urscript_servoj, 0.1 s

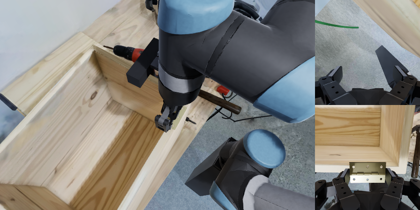R joints -181 -124 110 -76 -90 -8, 244 -175 373, -1 0 -100, 13 -99 0, 61. L joints -204 -116 115 -88 -90 19, 330 305 312, -2 1 -100, -67 -74 1, 85. Camera 163 1 799, 26 -35 -90, -80 -60 1
servoj([-3.1558, -2.1640, 1.9213, -1.3214, -1.5696, -0.1482]) # right
rq_move(72) # right
servoj([-3.5584, -2.0226, 2.0139, -1.5423, -1.5724, 0.3237]) # left
rq_move(0) # left

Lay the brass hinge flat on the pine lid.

servoj([-3.1856, -2.1358, 1.8608, -1.2899, -1.5699, -0.1774]) # right
rq_move(94) # right
